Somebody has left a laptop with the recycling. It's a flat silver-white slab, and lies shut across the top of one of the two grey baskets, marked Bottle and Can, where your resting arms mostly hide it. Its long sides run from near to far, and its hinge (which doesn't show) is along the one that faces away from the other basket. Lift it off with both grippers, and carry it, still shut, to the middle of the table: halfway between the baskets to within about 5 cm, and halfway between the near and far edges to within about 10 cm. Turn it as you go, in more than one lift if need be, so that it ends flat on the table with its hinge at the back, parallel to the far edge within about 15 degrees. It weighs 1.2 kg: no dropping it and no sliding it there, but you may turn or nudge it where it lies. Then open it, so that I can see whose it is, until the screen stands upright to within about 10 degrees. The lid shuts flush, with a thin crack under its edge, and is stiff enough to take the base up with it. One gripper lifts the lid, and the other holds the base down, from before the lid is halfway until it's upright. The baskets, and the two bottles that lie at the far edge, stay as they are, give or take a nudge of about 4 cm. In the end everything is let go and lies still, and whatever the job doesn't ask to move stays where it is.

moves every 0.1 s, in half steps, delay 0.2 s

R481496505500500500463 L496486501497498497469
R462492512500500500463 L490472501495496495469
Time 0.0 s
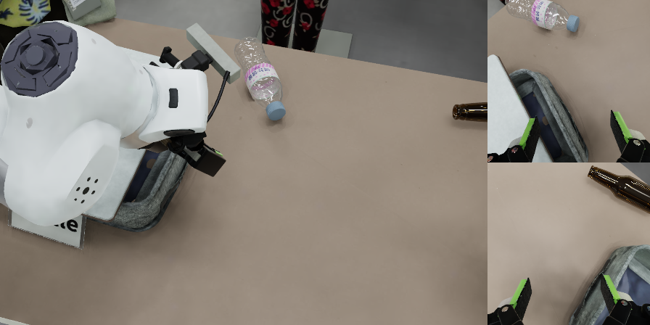C555 R589663345492586551590484541087e606552215 L480665378529585543571511431087e407553270

R441490519499502502467 L484458500492496492471
R438490522497504505478 L479454499489494490482
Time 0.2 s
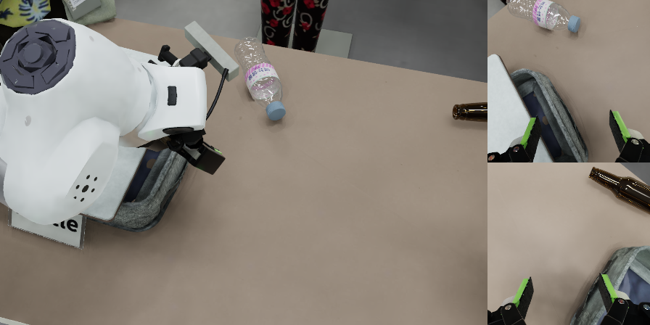C555 R585662346492586551590484541074e605552215 L479663378530586543572509432075e405553268

R451490519497502503488 L484468500492496492492
R449490517497502503500 L480472501492498494500
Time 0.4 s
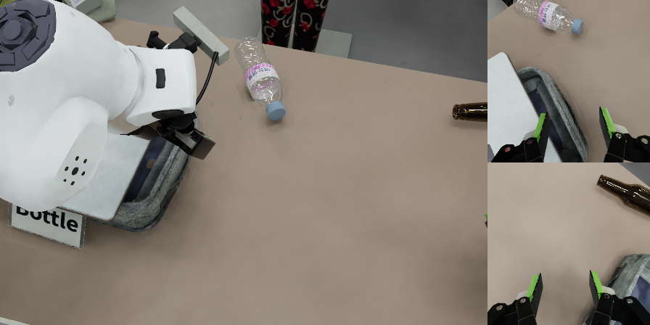C555 R579661348491586551591486540053e604552217 L477658378532586540574504433057e401553266

R445490520497504505500 L478474502492496492500
R429490522496504507500 L470466504489494490500
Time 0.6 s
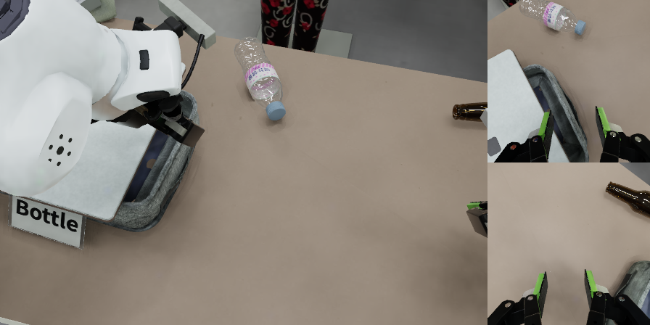C555 R574660349490586550591487540052e603552219 L475655378533586539575501434057e399554264

R432490524496506507500 L468468502489494490500
R436490525496506507500 L466474503489496490500
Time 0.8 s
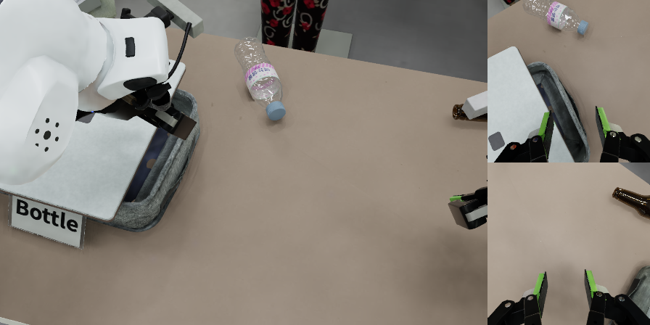C555 R566659351488587549592491539052e602552222 L472652379535586537577496436057e396554262

R432490524496506507500 L464478505491496490500
R432492524494506510500 L464480503492496492500
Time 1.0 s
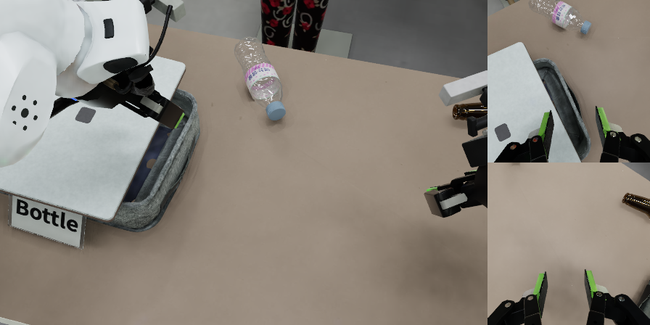C555 R560658353487587548593494537052e601552225 L468649379537587534578491438057e393555261

R434490523492506510500 L464482503490496492500
R433492521492506510500 L460484504490494492500
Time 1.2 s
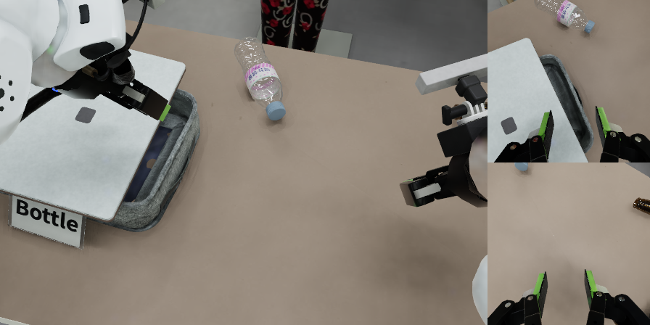C555 R551657356485588546594499534052e600553230 L463647380539586532579486440057e390556259

R429492522493506512500 L456486507491494490500
R429492522493508512500 L457490503491496490500
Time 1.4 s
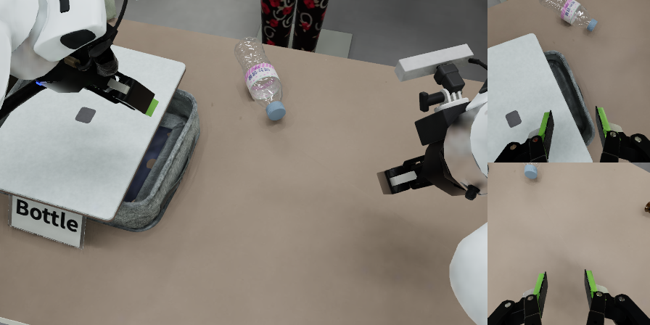C555 R544656358482588544595503532052e599554233 L459646381541586530580482443057e389556258

R432494524493508512500 L455492503491496490500
R432494524493508514500 L456492505492496492500
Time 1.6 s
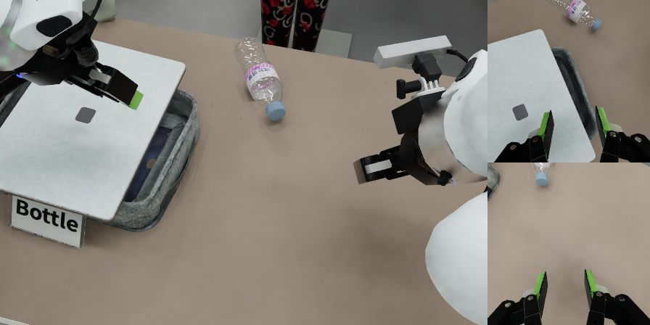C555 R536655360479588542595509529052e598555238 L454645381543586528581477445057e387557257

R429494522493508514500 L456494505492496492500
R429496520491508515500 L454496506489496490500
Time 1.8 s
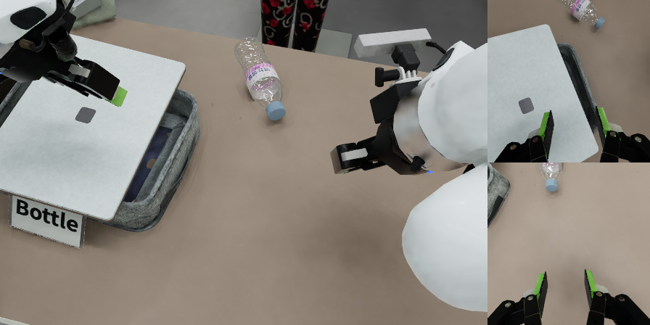C555 R529655363476588541596514526052e597556242 L450644381545585526581473448057e386557257

R429494522491508515500 L452498506491494490500
R430496524490508517500 L454500506491494490500
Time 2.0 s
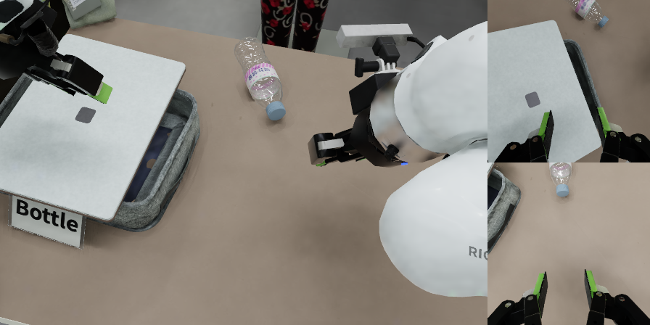C555 R524655364473588540595519523052e596557245 L446644382547585525581470450057e385557257

R429496522490510517500 L456504505492496492500
R429496522490510517500 L453504508489496490500
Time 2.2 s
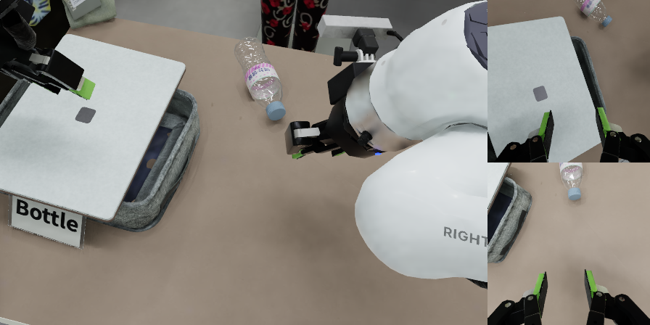C555 R515654367468587537595527519052e595560251 L440645383549584523581465453057e384558257

R429496520490510517500 L451506509489494490500
R431498522489510519500 L453510508491496490500
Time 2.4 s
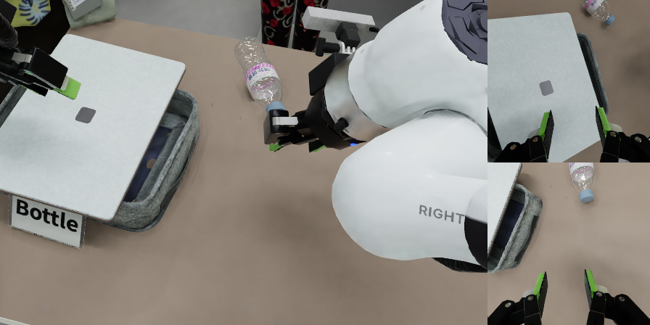C555 R509654368465587536594531515052e594562254 L436645383551583521581462456057e383558257

R430500524489512521500 L454512508492496492500
R429500522489512521500 L453514508491494490500
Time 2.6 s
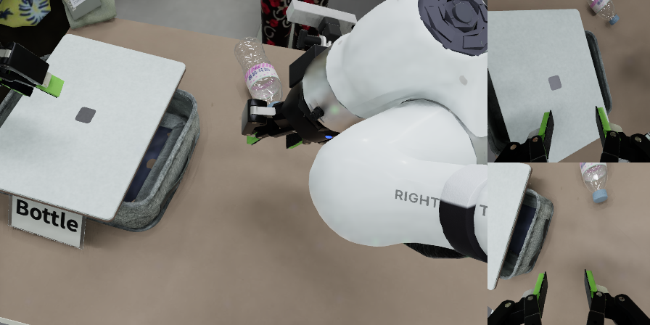C555 R500654371459585533591540508052e592565259 L430646384554582519580456459057e383558259

R437500518490510519500 L461512508492494492500
R437500520489510521500 L461514508491496490500
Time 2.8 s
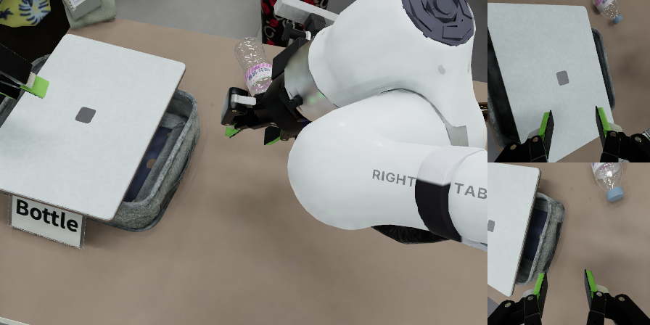C555 R493655373455583532588547503052e590568263 L425648385556581518580453463057e383558260

R438500522489512521500 L461516508489496490500
R447502518490510519500 L465514509492496492500
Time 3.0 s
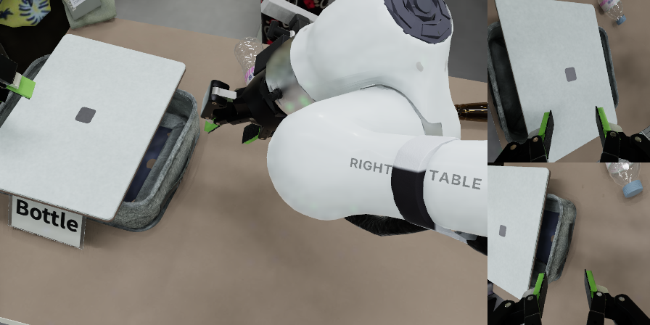C555 R489655374451582531585552499052e589571266 L422649385558580517579450465057e383557262

R454502514492510517500 L475512506494496493500
R464498513492508517500 L481512505494496493500
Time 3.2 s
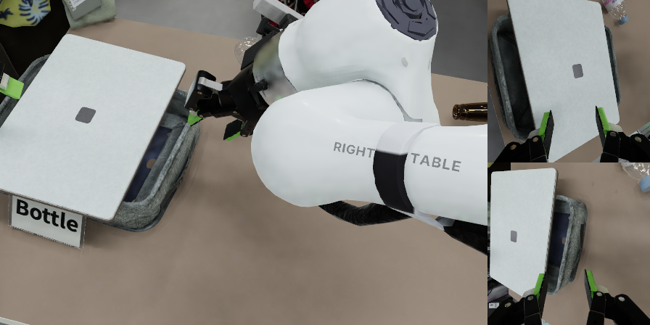C555 R483655376447579530582558493052e587574269 L418651386560579515578447469057e383557264

R466500513493506514500 L478514504495498495500
R471502509495506512500 L485510504497498495500
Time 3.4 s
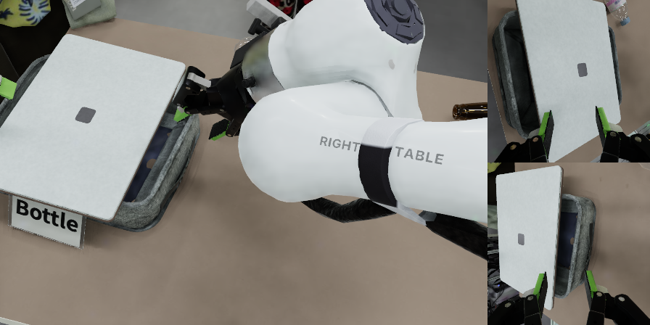C555 R478655377442576529577563488052e586577272 L415653386561578514578444471057e384557267

R479500507496506507500 L491504504
R483498504498504507500 L490506502497498497500
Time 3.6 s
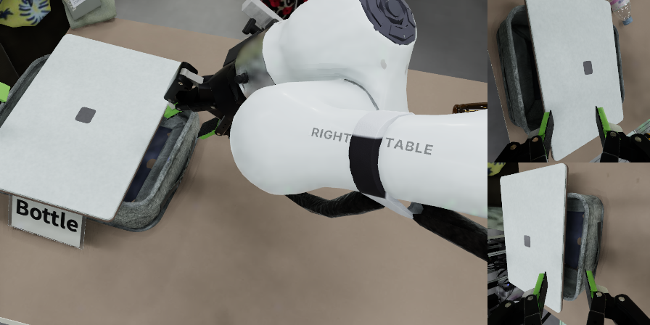C555 R476656378441575529575565486052e585578273 L414653386562577514577443473057e384557268

R485500506498504507500 L492506502
R485502506496504507500 L492506502497500497500
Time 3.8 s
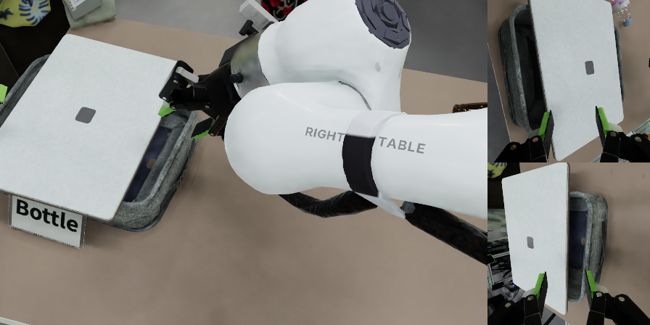C555 R474656378440574529573566484052e585579274 L413654386563577514577442473057e384556269

R483502506496502507500 L493506504
R483498506498502507500 L491506504497498497500
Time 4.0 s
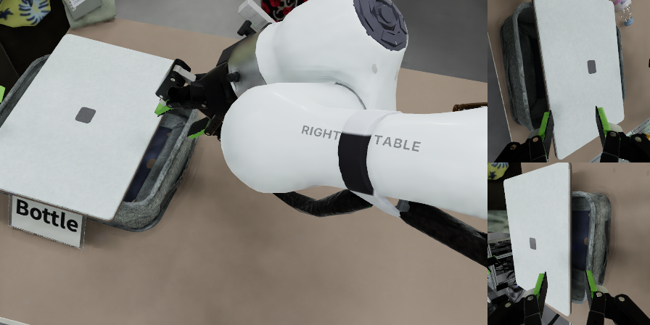C555 R473656379438573529571568481052e584580275 L412655386563576513576441474057e385556270

R489500505497502505500 L497504503
R494498501
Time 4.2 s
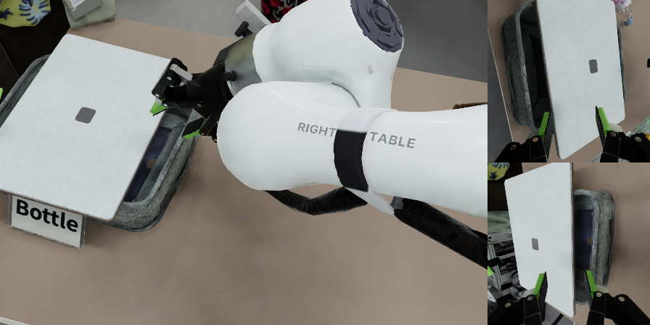C555 R471657379437572528570569480052e584581276 L411656387564576513576440475057e385556271

hold
hold
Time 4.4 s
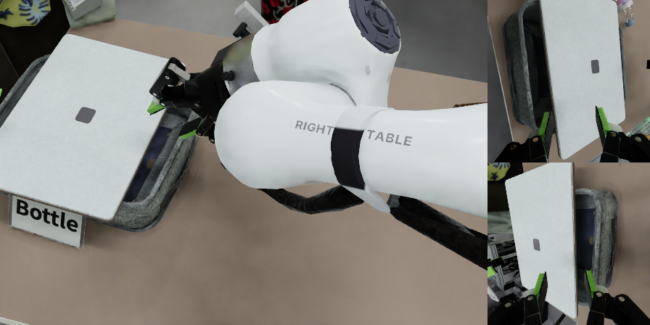C555 R471657380436572528569569480052e584582276 L411656387564576513576440476057e386556271

hold
R490512511500500502500 L502512508
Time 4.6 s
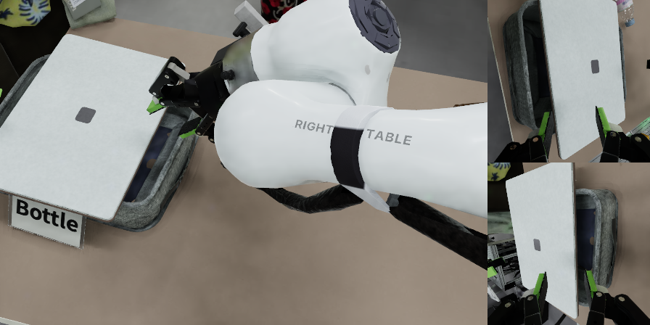C555 R471657380436572528569569479052e583582276 L411656387564576513576440476057e386556272

R482528519499498504500 L504526515499498502500
R476540527 L506536523
R478538528501498504500 L508534525500498506500
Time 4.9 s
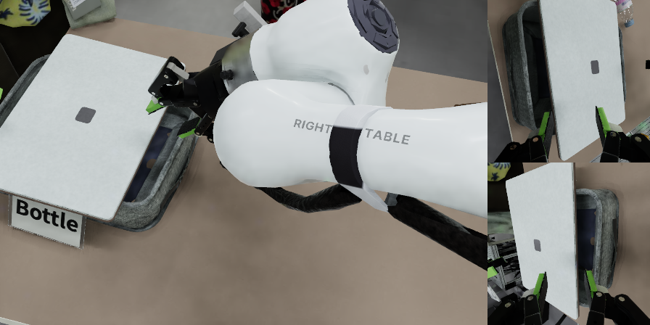C555 R469659381436571528568570479052e583585278 L411658388564576513576440476057e387556274

R476526521 L513530517
R475524515 L518528508
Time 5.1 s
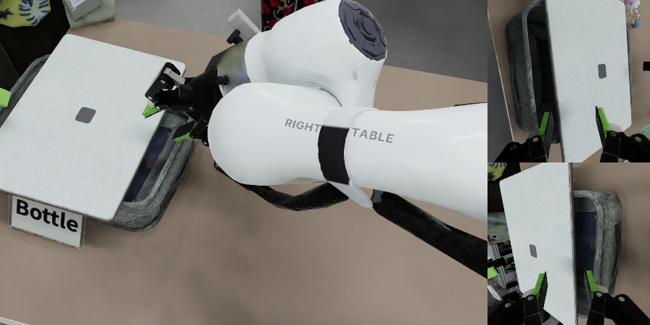C555 R467664384434570527567571480052e581590281 L412662391562577513578441477057e391555279

R484516510 L515518502
R486512510 L511518503
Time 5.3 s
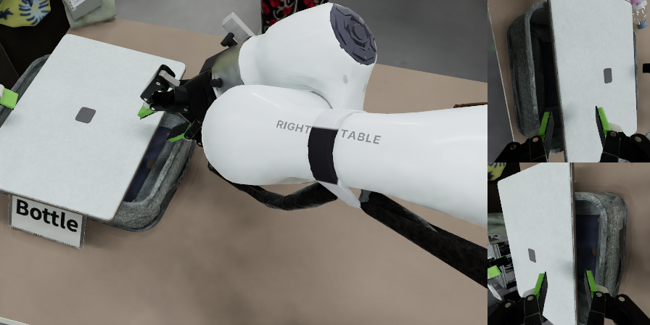C555 R465666385434570527567571480052e579592282 L414664391562577513578442477057e392555281

R490512509 L509516504
R487514507 L511518503
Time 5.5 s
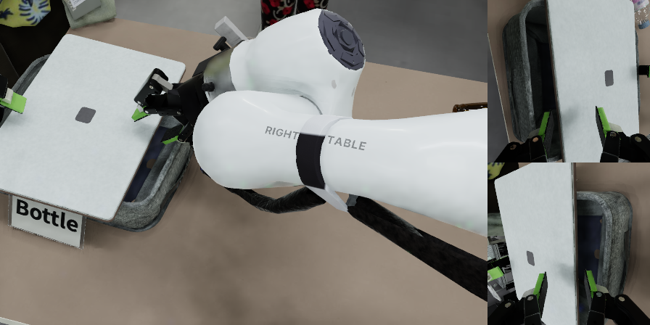C555 R464667386434570527567571480052e578594283 L415665391562577513578442477057e393555282

R487514507 L509516504
R492508508 L509510504
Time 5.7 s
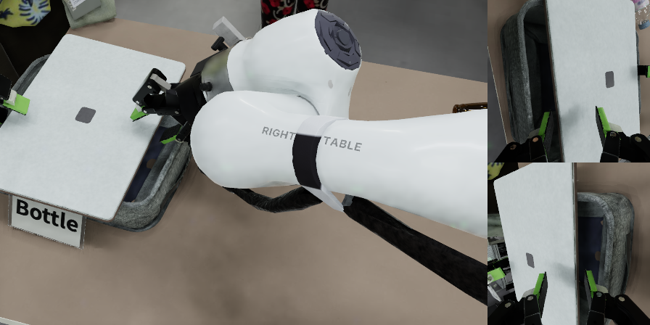C555 R462669386434570527567571480052e576596283 L417668392562578513578442477057e395555283

R491510506 L509514502
R491510504 L509514502
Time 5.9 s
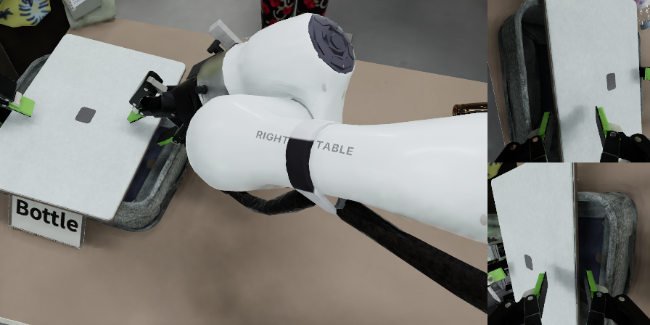C555 R461670387434570527567571480052e576598283 L417668392562577513578441477057e395555284

R491508506 L507512502
R495504505 L503508503
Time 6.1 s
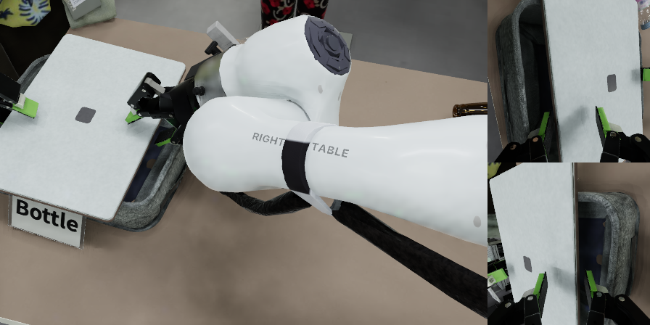C555 R460671387434570527567571480052e575599284 L419669392562578513578442477057e396555285

R499504504 L502506501
L500504502
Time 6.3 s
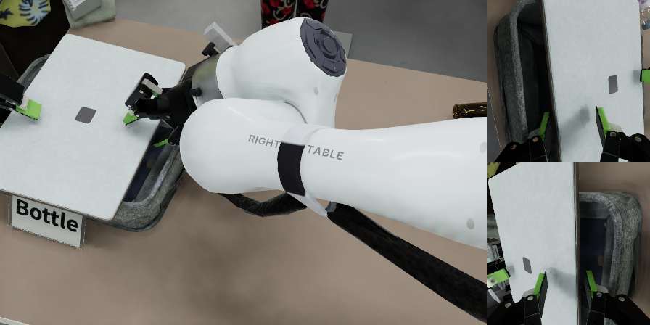C555 R460671387434570527567571480052e574600284 L419670392562577513578442477057e397555286

hold
hold
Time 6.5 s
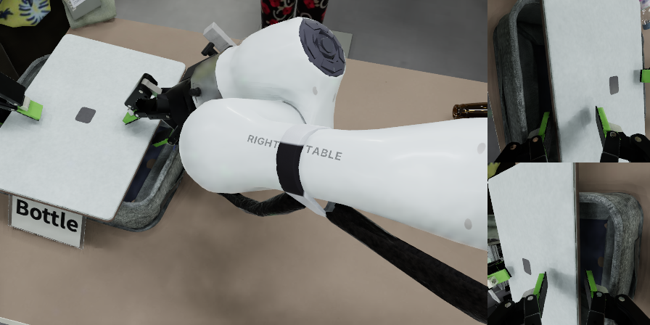C555 R460672387434570527567571480052e574600284 L419670392562578513578442477057e397555286

hold
R500500500500500500460 L498502500500500500460
R500502500500500500460 L498502500500500500460
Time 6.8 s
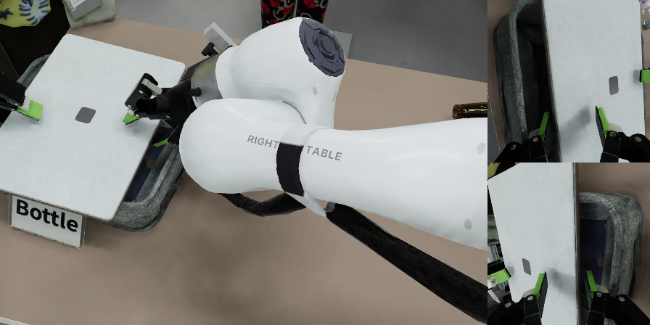C555 R460672387434570527567571480050e574600284 L419670392562578513578442477056e398555286

R502502500500500500460 L498502500500500500460
R502502500500500500463 L498502500500500500460
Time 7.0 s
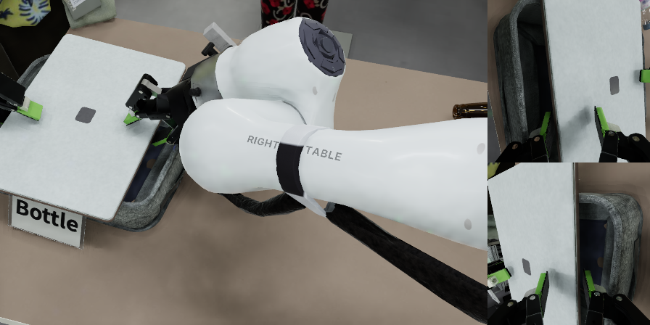C555 R460672387434570527567571480035e574600284 L419671392562577513578442477042e398555286

R502500500500500500469 L498504500500500500461
R502500500500500500469 L498504500500500500461
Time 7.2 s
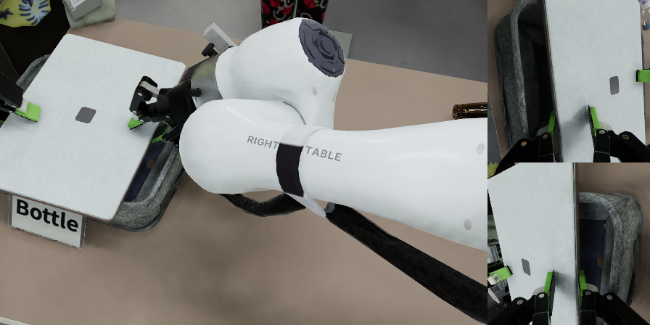C555 R460672387434570527567571480032e574600284 L419670392562577513578441477040e398555286

R502502500500500500469 L498504500500500500461
hold
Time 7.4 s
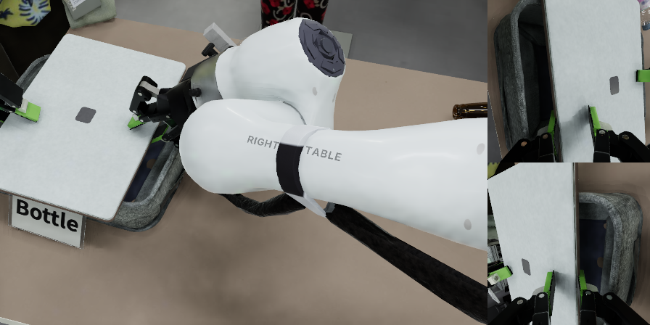C555 R460672387434570527567571480032e574600284 L419670392563577513577441477040e398555286

hold
hold
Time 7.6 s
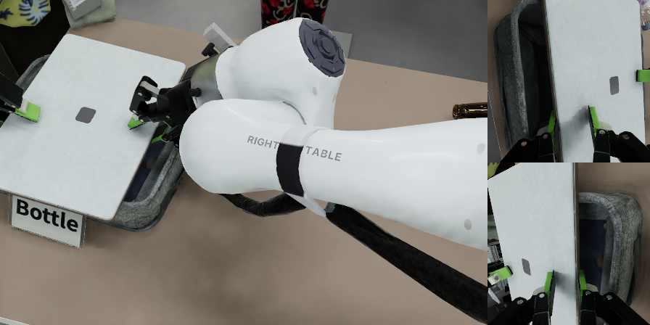C555 R460672387434570527567571480031e574600284 L419671392563577513577441477040e398555286

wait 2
R494490501 L506496499
R486480503 L513490495
R486470503 L513480495
R484462502 L511474495
R484456500 L511468495
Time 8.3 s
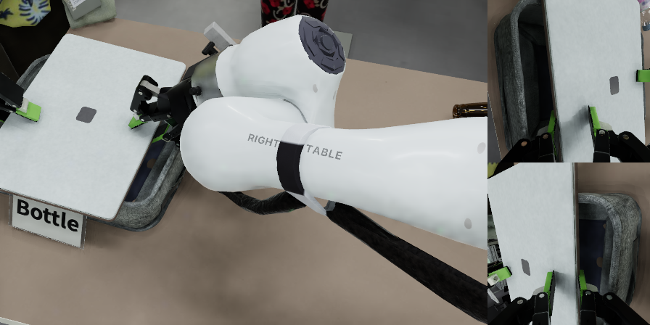C555 R460671388435571527568570480032e574600284 L419670392561578514578442478040e396555284

R486454502 L514468497
R486458502 L514470497
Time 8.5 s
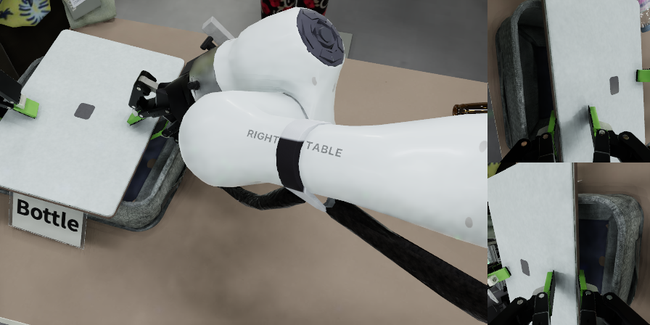C555 R460669388435571527569570480032e574599283 L419667392561578514578442478040e394555282

R485462500 L511476495
R484472500 L511486493
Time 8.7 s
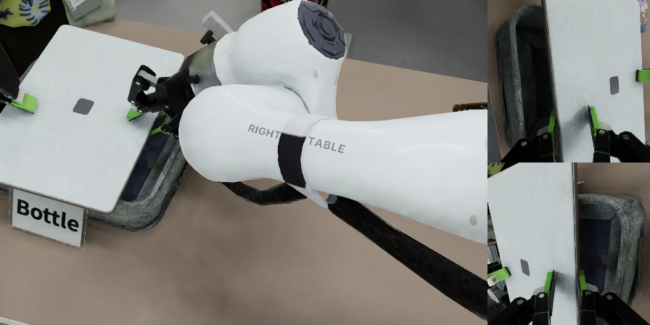C555 R460666388435571527569570480032e574598283 L419664392562578514578442478040e393555281

R484478500 L511490495
R486480502 L511494495
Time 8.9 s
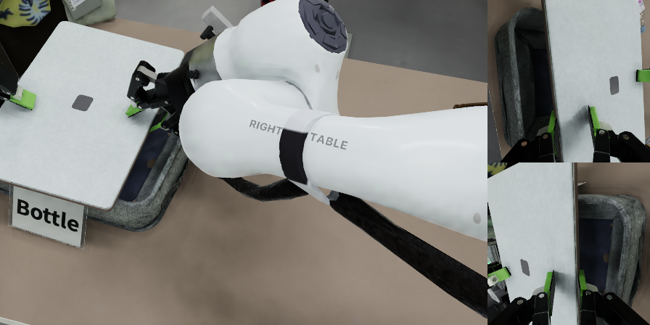C555 R460665388435571527569570480032e574598283 L419664392562578514578442478040e392555280

R486480502 L511494495
R486480502 L511494495
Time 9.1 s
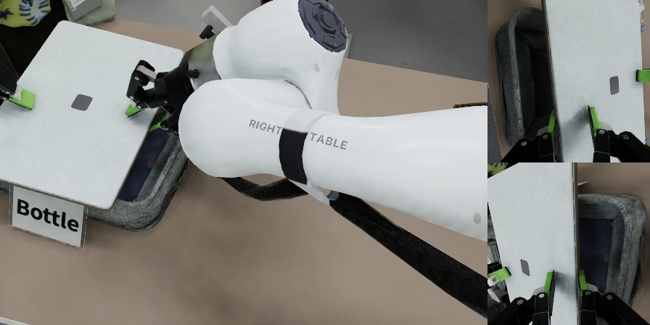C555 R460665388435571527569570480032e574598283 L419664392562578514578442478040e392555280

R486480502 L511494495
R486480502 L511494495
R486480502 L511494495
R485480500 L512494497
R485480500501504504490 L512494497500504498490
R485480498501508504490 L512494499500508498490
R484480496501510504490 L511494503500512498490
R484480494503514503490 L514494505500516498490
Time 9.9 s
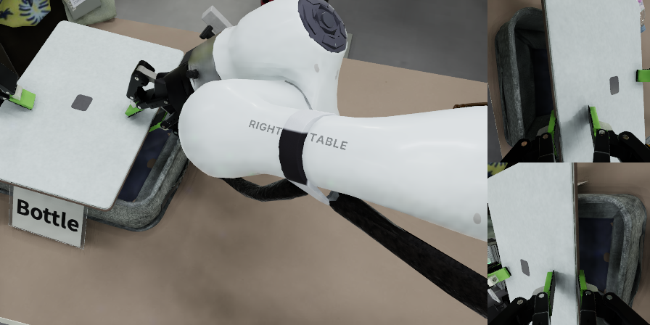C555 R460665387435571527568570479032e574597282 L419663392561578513578442477040e393555281

R484480494503516503490 L514494505500518498490
R483478490503518503490 L514494505499520496490
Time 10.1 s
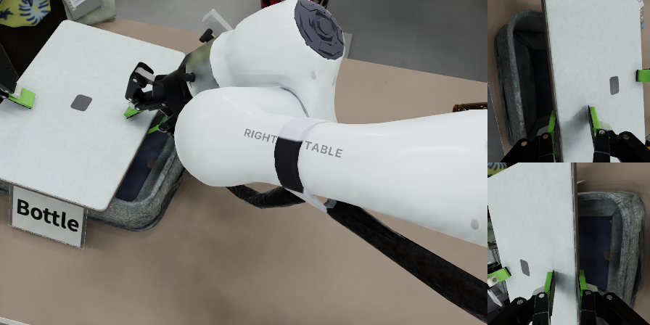C555 R459665386437571531567570475032e573595281 L419663394562578510577443472040e396555284

R481478490502520501490 L514496507497522497490
R483478492502522501490 L519494510497524497490
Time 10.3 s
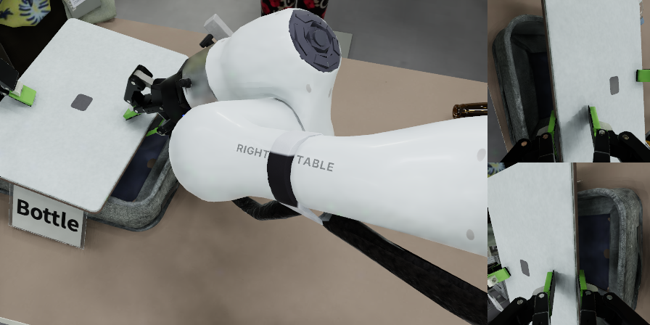C555 R459665385438571533566570472032e572594279 L419663394562578507576443469040e400555288

R483478490503524503490 L521494509497526497490
R492478484503526503490 L530494503497528497490
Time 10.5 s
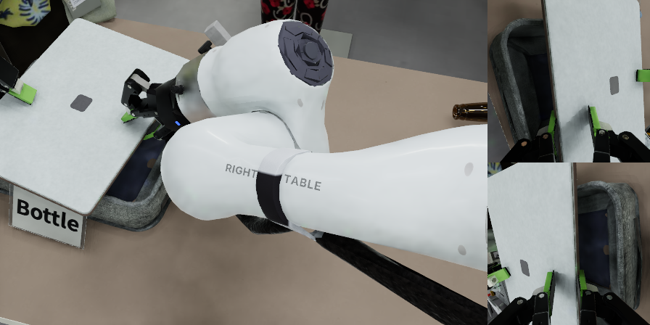C555 R459665384441572538564569467032e569592276 L419663396562578502573443464040e406556293

R497476480503528503490 L539496498497530497490
R511474477505530503490 L552494495497532495490
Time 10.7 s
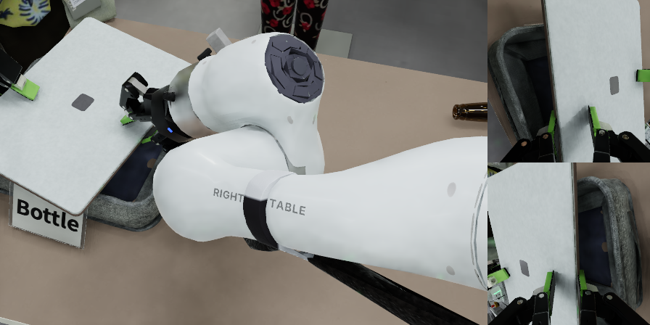C555 R459666382445572542561569461032e567589273 L420664398562578497570443458040e412558298

R516474475505530503490 L560494493497532495490
R524476471505530503490 L571496488497534495490
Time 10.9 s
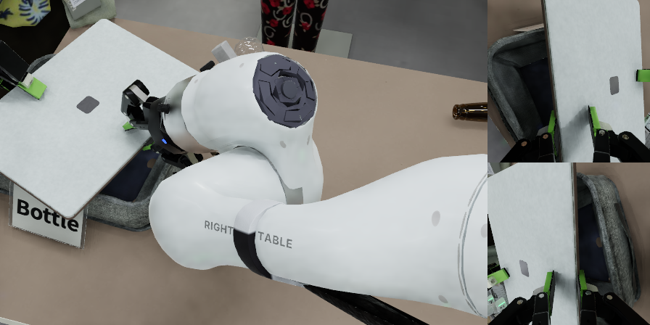C555 R462666378451572549555569453032e563585266 L425664399561578489564443449040e418561304

R528474472505530503490 L577494484497534495490
R532474471505530503490 L582494481497532497490
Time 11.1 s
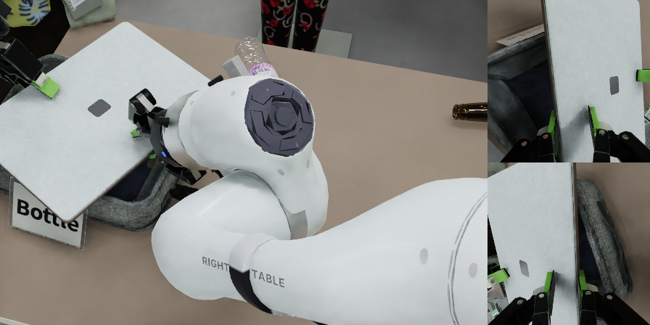C555 R466666375457573554550569448032e561581259 L432664399560578482558442443040e421562307

R532474471505528503490 L583494477495532497490
R518472483505520503490 L560492478495524497490
